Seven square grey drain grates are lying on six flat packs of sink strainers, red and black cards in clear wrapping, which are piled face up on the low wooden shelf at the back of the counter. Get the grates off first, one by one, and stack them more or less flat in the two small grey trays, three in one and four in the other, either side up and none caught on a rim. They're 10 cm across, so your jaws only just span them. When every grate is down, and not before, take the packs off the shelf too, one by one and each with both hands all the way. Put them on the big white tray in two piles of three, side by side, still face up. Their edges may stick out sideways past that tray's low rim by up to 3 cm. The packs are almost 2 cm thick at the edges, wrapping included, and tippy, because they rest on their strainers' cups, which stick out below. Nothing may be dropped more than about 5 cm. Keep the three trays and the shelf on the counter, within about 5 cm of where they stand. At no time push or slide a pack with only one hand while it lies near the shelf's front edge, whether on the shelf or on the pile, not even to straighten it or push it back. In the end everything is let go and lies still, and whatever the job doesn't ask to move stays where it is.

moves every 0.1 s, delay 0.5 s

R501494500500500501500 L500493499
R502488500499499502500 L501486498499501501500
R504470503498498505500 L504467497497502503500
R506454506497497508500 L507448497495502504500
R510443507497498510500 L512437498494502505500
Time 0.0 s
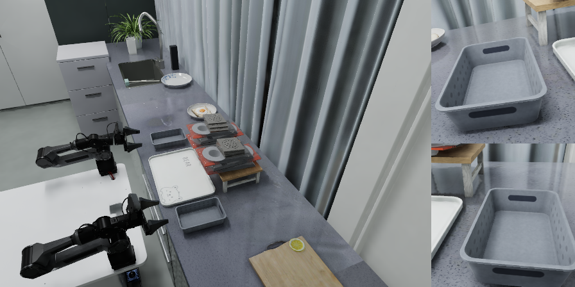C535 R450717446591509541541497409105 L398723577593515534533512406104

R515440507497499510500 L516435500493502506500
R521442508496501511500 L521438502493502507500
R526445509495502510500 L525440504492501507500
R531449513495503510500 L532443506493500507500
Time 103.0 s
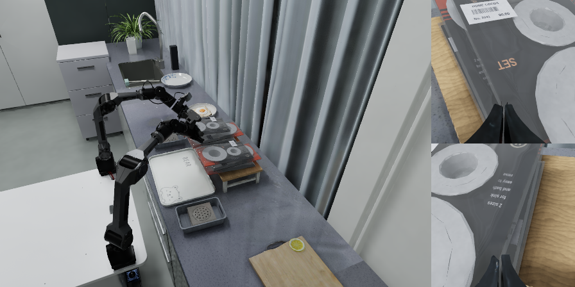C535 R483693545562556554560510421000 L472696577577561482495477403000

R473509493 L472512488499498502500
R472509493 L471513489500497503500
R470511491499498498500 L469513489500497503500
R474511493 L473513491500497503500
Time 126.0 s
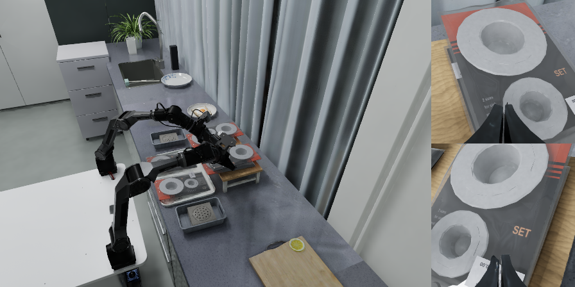C535 R513694502543562565568525431000 L501694528580559492502484401000

R514500485499505498500 L500503524502495503500
R511500489499504498500 L499502514501497502500
R507499494 L499499506
R504498497 L500498502
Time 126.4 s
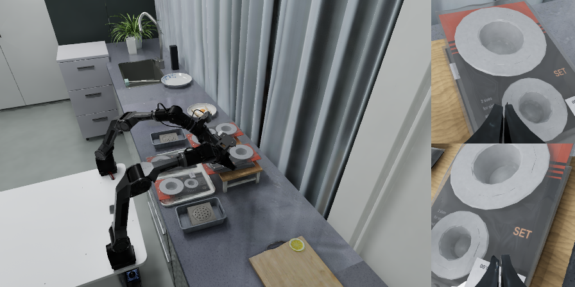C535 R513694502543562565568525431000 L502695528580560492502484401000

R502498499 L500498501
hold
L500498500
hold
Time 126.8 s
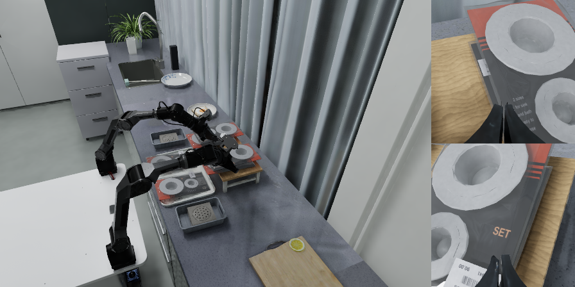C535 R516695499546563563566523429000 L502696535578563496507485401000

hold
hold
hold
hold
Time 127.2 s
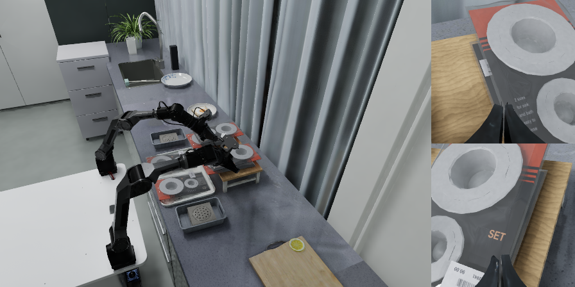C535 R517694498547562563566523428000 L502696535578562497507485401000

R502504501 L502503501
R503507502 L504506501
R508514504 L510514503500499499500
R510519505501500500500 L515520504
R509519506 L516522504
R506518506 L514523504500499499500
R503516505501500500500 L511520503
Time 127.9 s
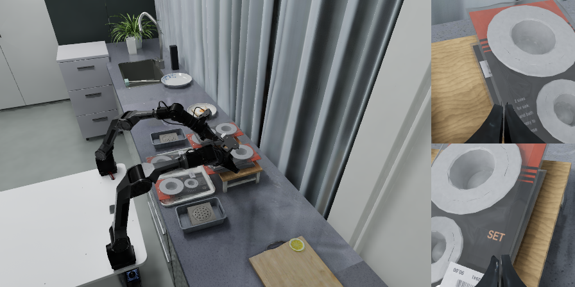C535 R517694498547562563565523428000 L502695535578562497507485401000

R502513504 L510517502
R500511504 L508514502
R498510505 L506513501
R496510505 L504513500
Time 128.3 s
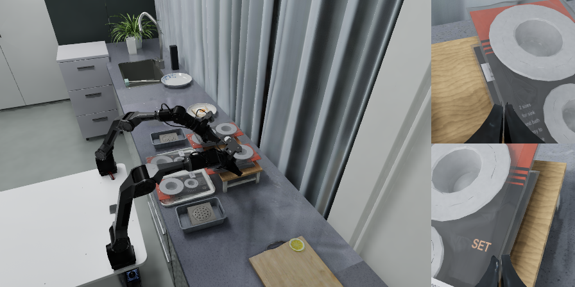C535 R521699499548562562565523427000 L505699536579562497508486401000

R495510505 L503512499
R494509505 L503512499
R494509505 L502510499
R493506505 L502507500
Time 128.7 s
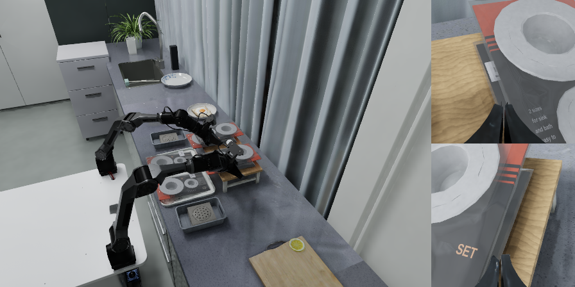C535 R523703500549561562564523427000 L507704537579561498508486401000

R493504505 L502504500
R494503505
R494502505
R494502505
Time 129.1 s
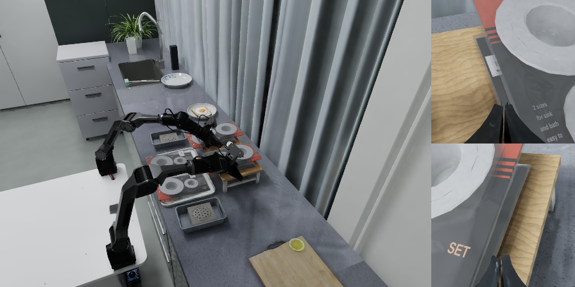C535 R524706500550561562564523426000 L507707537579561498508486401000

R494502504
R496501502
R497500501
hold
hold
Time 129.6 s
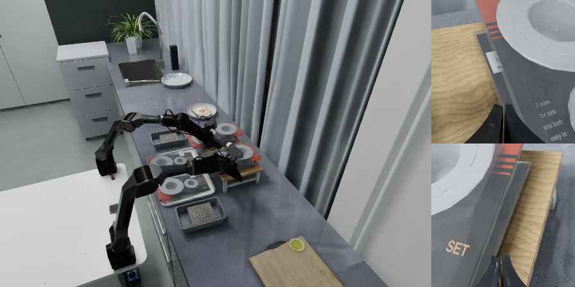C535 R523707500549561562564523427000 L508708537579561498509486401000

hold
hold
hold
R499499500 L499500499
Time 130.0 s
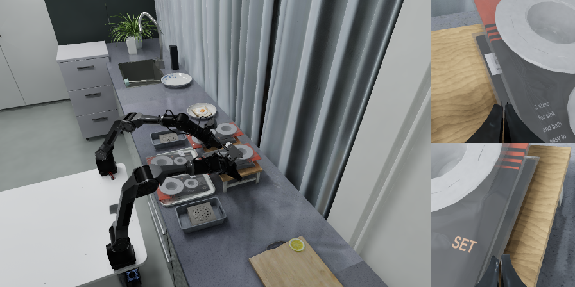C535 R522708501548561563565524428000 L508708537579561498508485401000

R499499501 L499500497
R496499505500498500500 L499499492500501500500
R494499508 L498497486500503499500
R491500511500496501500 L497496480499504499500
R489500513501496501500 L497496476499505499500
R491500511501497501500 L498496481499504499500
R492500510500497501500 L498496482499503499500
R493500509 L498496482499503499500
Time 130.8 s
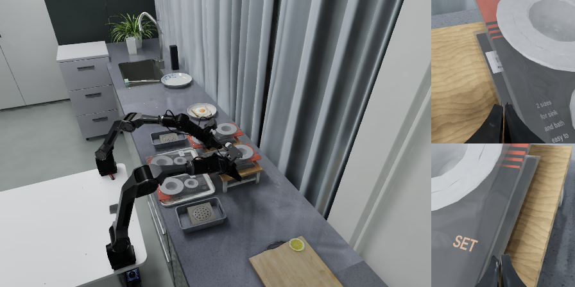C535 R522708501548561563565524428000 L508709537579561498509486401000

R493500509 L498496482498503499500
R493500509 L498496482499504499500
R493500509 L498496482499504499500
R493500509 L498496483499503499500
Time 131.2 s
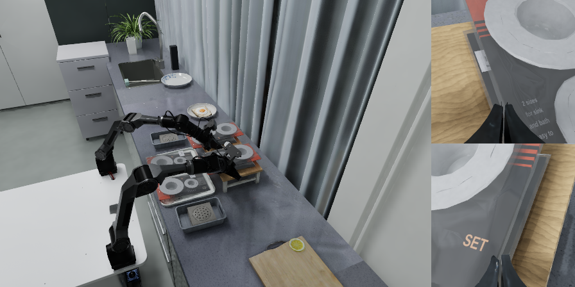C535 R521708502547561564566524429000 L508709535579561497507485401000

R493500509 L498496484499503499500
R494499509 L498496485499503499500
R494498508 L499497486499503499500
R493495507501498500500 L497493488499502498500
R491491506502498499500 L496490489500502497500
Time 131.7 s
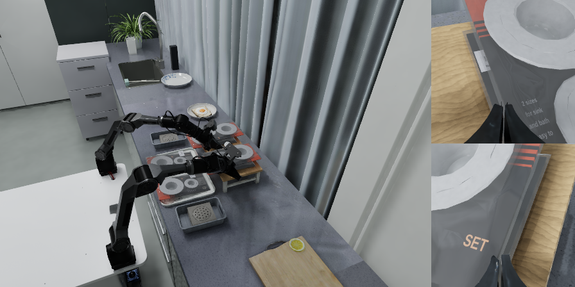C535 R521708502547561564566524429000 L508709534579561497507486401000

R490485504502498498500 L494485490500502496500
R488481502502498497500 L492481491500501495500
R489482502502499497500 L493482491500501495500
R490485501502499497500 L496485493500501496500
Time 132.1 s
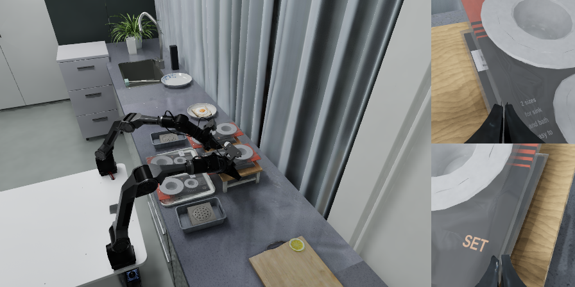C535 R521708502547562563566523428000 L507708534579561497507486401000

R493492502 L499492494500501497500
R495497504 L500497495
R496500505 L501499496
R496500505 L501499496
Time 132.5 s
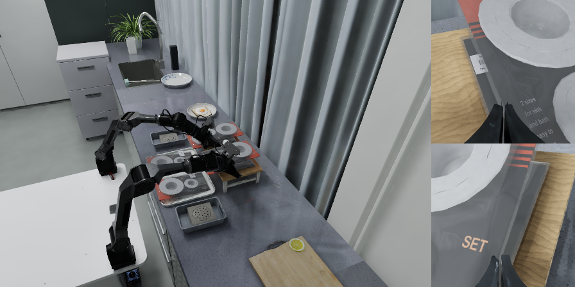C535 R519703502549560564567522429000 L505704533581559497506487401000

R496500505 L501499496
R496500505 L501499496
R496500505 L501499496
R497499505 L501499496
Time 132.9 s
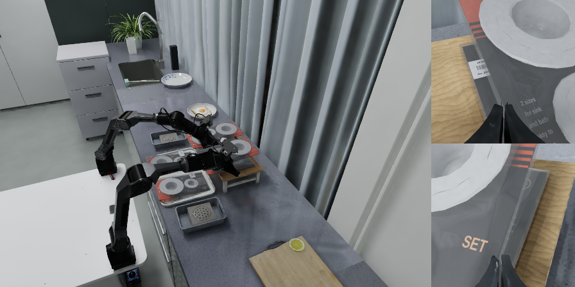C535 R518700501550558564567521429000 L504701532582558498506487401000

R497499504 L501499496
R497499504 L501499497
R497499504 L501499496
R497499504 L501499496
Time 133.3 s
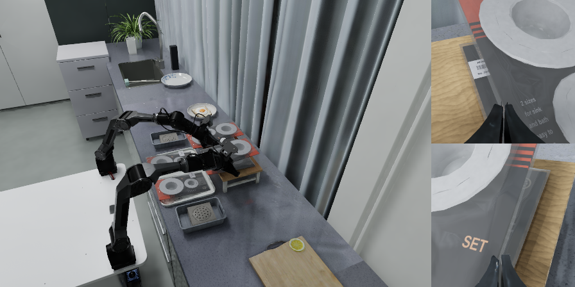C535 R518701501550558564567521429000 L504701532582558498506488401000

R497499504 L501499497
R492500502 L496499495
R487501500 L491500494
R474502495500500502500 L479501491500502499500
R465504492500501502500 L470501488
R470503493 L475501490500502499500
R469503492500502501500 L474501490501502500500
R466505491500502502500 L470503490
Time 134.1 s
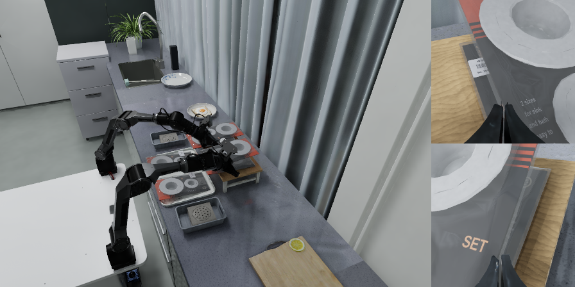C535 R517701500550558564567521429000 L504701532582557498506488401000

R470507492 L473505491
R469507490500502502500 L471506490501502500500
R467508488500503502500 L469507489502502501500
R472509490500503503500 L474507491502502501500
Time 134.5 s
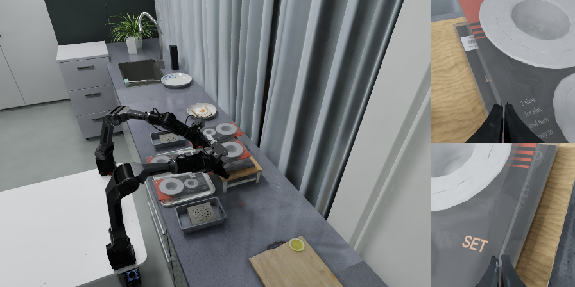C535 R507701497550558564566522428000 L494701529582558496504487401000

R472508490499504503500 L473508491502502501500
R469509488498504503500 L469511490503502502500
R475510489498504502500 L474512491503502502500
R475511488498504502500 L473513490503501502500
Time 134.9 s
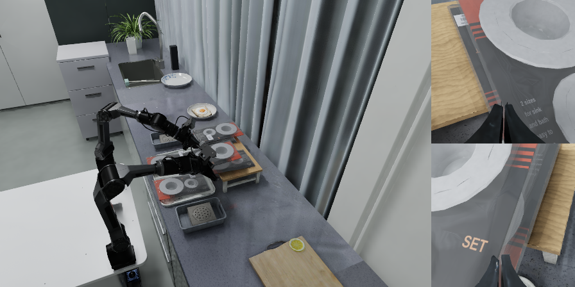C535 R497700494551558563565522427000 L484701526581558495503487401000

R474511488498504502500 L471515490504500503500
R479511490498504502500 L475516491504500503500
R479511490497504502500 L474516491504500503500
R477511490497504502500 L472518491505500503500
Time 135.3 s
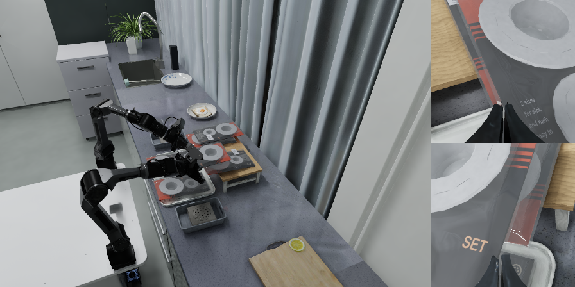C535 R483699490553557562563523426000 L471700521581558493501487401000

R481511491497504502500 L477518492505499503500
R480511492498503501500 L476518491506499503500
R478510493498503501500 L473519490506499504500
R483509495498503501500 L479518493506499503500
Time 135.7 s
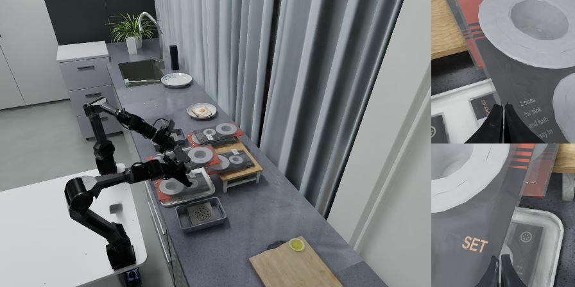C535 R472700486554558562561524424000 L459700518581559492500487401000

R487517497497503502500 L484527494506499504500
R490525499497503502500 L487536496506499504500
R498536501497503503500 L494547500505499506500
R507542503497503503500 L502552503504499506500
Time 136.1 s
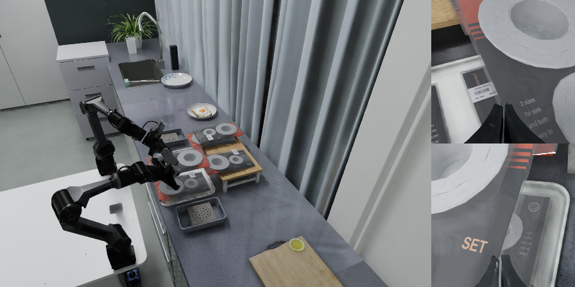C535 R461700482553559561560524424000 L449701514580560492500486401000

R514531506498503500500 L509541505505499504500
R526525509499503499500 L519536511506499503500
R535522511499503499500 L528534516507498503500
R545521513498502498500 L537532520507499503500
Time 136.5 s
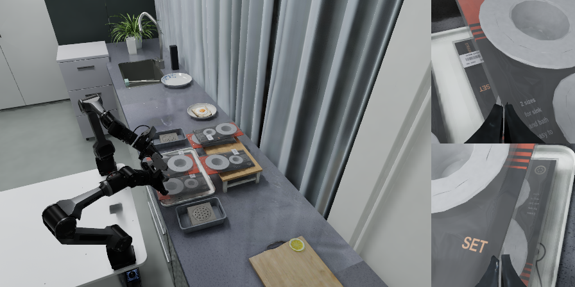C535 R449706478550564559558526423000 L438706510576564491501485401000

R550520513498503497500 L542529521507500502500
R550519512497503497500 L542527520506500502500
R549517511497503497500 L541524518505500502500
R540518507497502498500 L533525515505499502500
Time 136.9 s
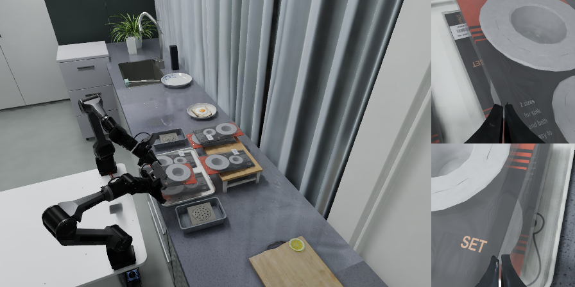C535 R447715477547568557556527422000 L436714509574566488500481402000

R531521504497501499500 L524527512505499502500
R521524501496501500500 L516530510505499502500
R514527499496501501500 L511532509505499502500
R511527494495502502500 L507534516506498503500
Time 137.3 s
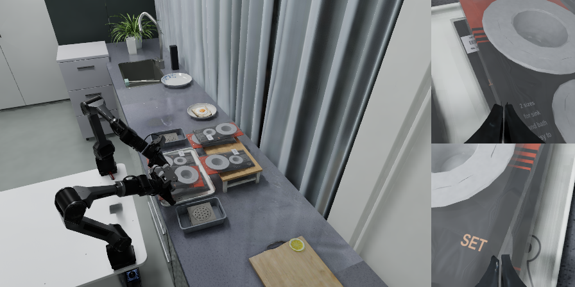C535 R456723482543569557556529423000 L446721514573568488500482402000

R511526490495502502500 L506533523508496504500
R513522485494503502500 L506529532509494505500
R515521480494504502500 L505527542511491506500
R516512479494505503500 L505518544511490506500
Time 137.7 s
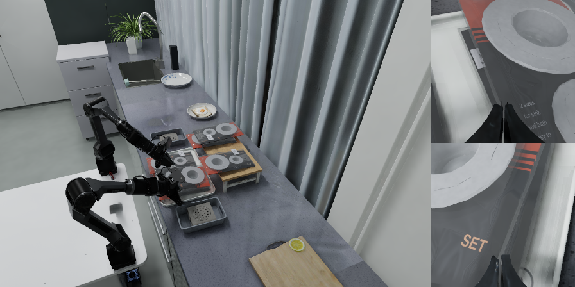C535 R462726484544568559557529423000 L452724517573567488501482402000

R517504479494505503500 L504510546511490507500
R516490484494505503500 L504497544510490507500
R518478488495504501500 L505487542510490507500
R519470499495504498500 L504482549508490506500
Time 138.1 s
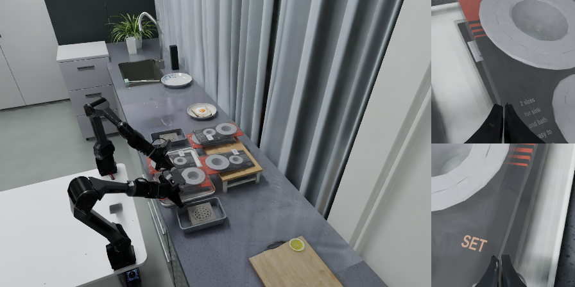C535 R463728484546566559557529423000 L452728516573567487499481402000

R520468508495505495500 L503483555507490507500
R520465522495505492500 L501485565505491507500
R521464532495505489500 L499487570504491507500
R523463537495505487500 L498487573502493507500
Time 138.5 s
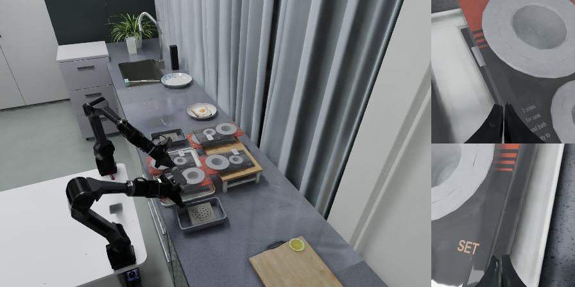C535 R465724482547567558556529422000 L452723518573567486498481402000

R525465540495505486500 L497488571501494507500
R529472538495505487500 L501494565500495508500
R533478535495505488500 L504501559499496509500
R534485529496505489500 L505508550499497509500
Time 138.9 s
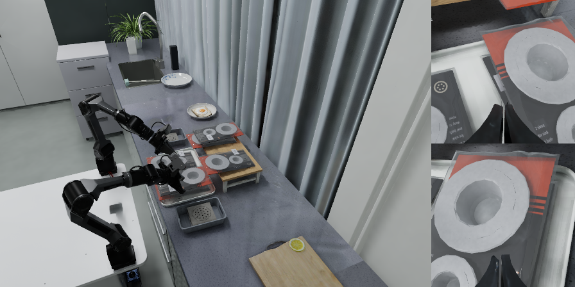C535 R465709488550564559558525423000 L452710527575564486500479402000

R539491529496505491500 L509513548498497510500
R544494531497504492500 L514517548498498510500
R546496530497504492500 L517520547497498510500
R547496530498503492500 L518523547496498511500
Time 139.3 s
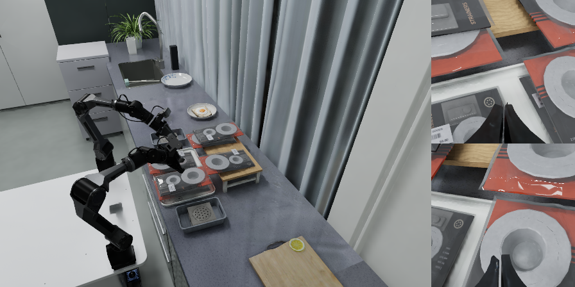C535 R465696502556560557560518422000 L451698545577562487502477403000

R548494530498503492500 L518523548495499510500
R547493528498503492500 L517522545495499510500
R548493527499503492500 L516520545494500509500
R550492527499504492500 L516519546494500509500
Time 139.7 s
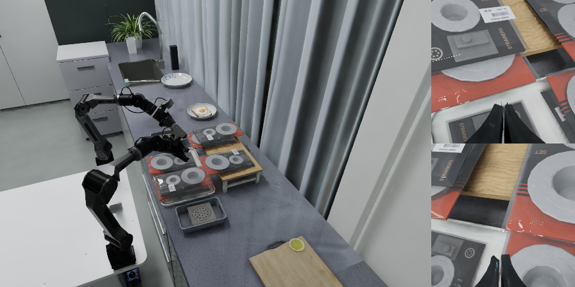C535 R470692512559559555559516421000 L454694555578561487502477403000

R549491524499504492500 L514518543493500508500
R550493523499504492500 L518517539493500507500
R549494521499504493500 L521516534493501507500
R545494512499504493500 L515517525493502507500
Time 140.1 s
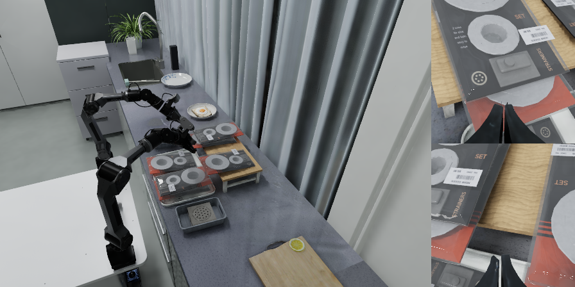C535 R478690526559558556559515421000 L461693570578562488503477403000

R541498506499503493500 L514518516494502506500
R539499502499503493500 L514517509494502505500
R538499501500503493500 L515516507494502505500
R537497498500504493500 L511516506494502505500
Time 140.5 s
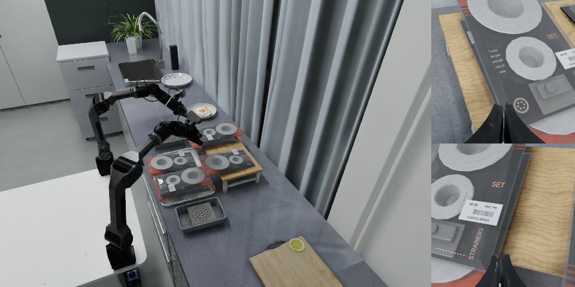C535 R484690538558558556560515422000 L468692581578561489503478403000

R536496495500505493500 L508516507494501506500
R535494493501505493500 L505517507494501506500
R535493492501505493500 L504517507494501506500
R535492492501505492500 L503518508494501506500
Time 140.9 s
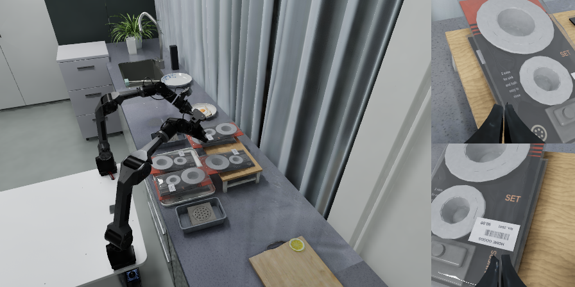C535 R487693546556560557562515423000 L476692585578561487501479402000

R536492491501505492500 L503517508494501506500
R535491490501505492500 L502516508494500506500
R534490489501505492500 L500516508494500506500
R534489488501506492500 L498516509494500507500
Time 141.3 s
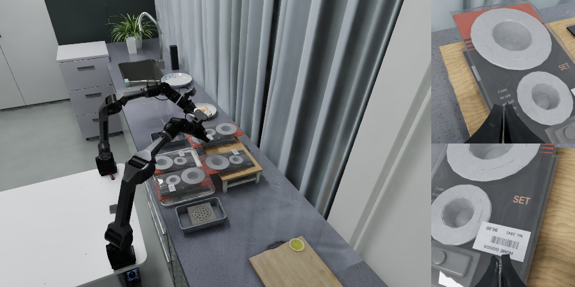C535 R488695549553562557563516424000 L481691584579560486498480402000

R534488487501506492500 L496516510494500507500
R534488486501506491500 L494517511494500507500
R533487484501506491500 L493517510494500507500
R533487484502506491500 L493517510494500507500
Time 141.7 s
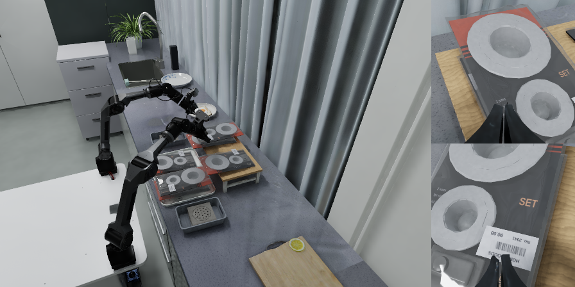C535 R489697551552563558564517425000 L484692583579559486497480402000

R533487484502506491500 L493517510494500507500
R533487484502507491500 L494514508494500506500
R528488486501506492500 L495508505496500504500
R518491491501504494500 L497503501497500502500
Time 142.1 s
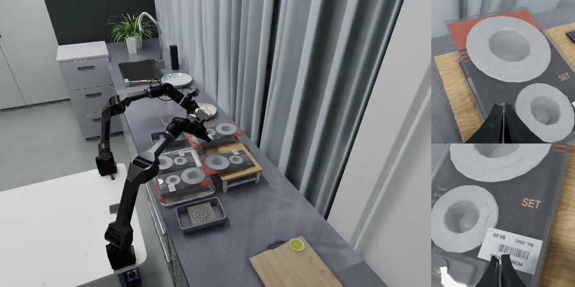C535 R489698552551564558564516425000 L485691583580559486497480402000

R509494496501502497500
R503495500
R500497500
R500497500
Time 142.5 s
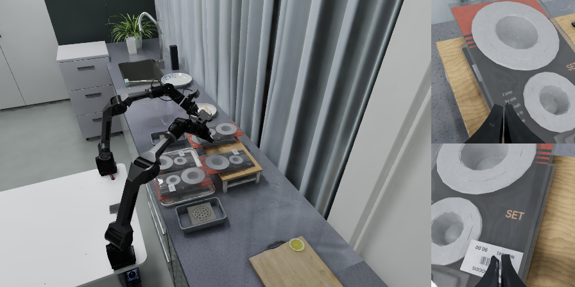C535 R494696550555561557563515423000 L483695585576562484498476403000

hold
hold
hold
hold
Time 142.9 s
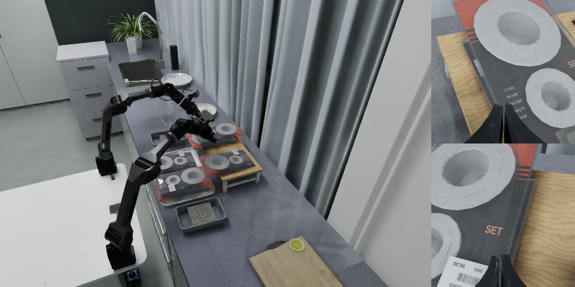C535 R498695549558559556561513422000 L483696586576563483499475403000

hold
R499502500
R501505501 L501503500
R503508501 L503506501
